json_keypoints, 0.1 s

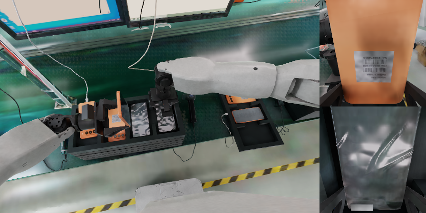R 502 -10 156, -4 0 -100, 0 100 0, 75. L 398 142 308, 0 -100 -1, -99 0 -16, 75. Base. Head -9 63. Camera 168 49 803, 45 -6 -89, -15 -99 -1
{"right": {"points": [506.4, -10.0, 276.3, 502.1, -57.5, 156.3, 502.2, 37.9, 156.5]}, "left": {"points": [397.7, 261.7, 308.9, 350.9, 141.7, 299.8, 444.8, 141.7, 315.5]}, "base": [0.0, 0.0, 0.000], "head": [-0.150, 1.102]}

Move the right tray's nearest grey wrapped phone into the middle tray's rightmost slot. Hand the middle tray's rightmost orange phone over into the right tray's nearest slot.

{"right": {"points": [507.2, -9.6, 277.7, 503.0, -64.2, 157.6, 503.2, 45.8, 158.0]}, "left": {"points": [397.4, 261.7, 308.9, 370.8, 141.7, 303.0, 424.8, 141.7, 312.0]}}
